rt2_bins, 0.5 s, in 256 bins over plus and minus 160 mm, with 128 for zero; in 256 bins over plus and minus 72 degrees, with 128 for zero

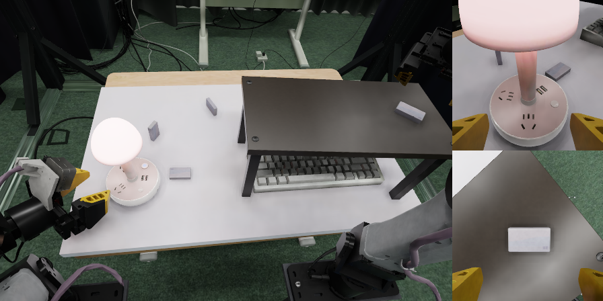R 243 -402 272, 24 -24 -94, -71 -70 0, 73. L 194 206 97, 68 -66 -31, -69 -72 1, 60. Camera -86 13 558, 60 -12 -79, -11 -99 6

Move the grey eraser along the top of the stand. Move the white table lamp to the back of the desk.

0 131 126 117 128 127 129 60 140 124 129 127 124 120 92
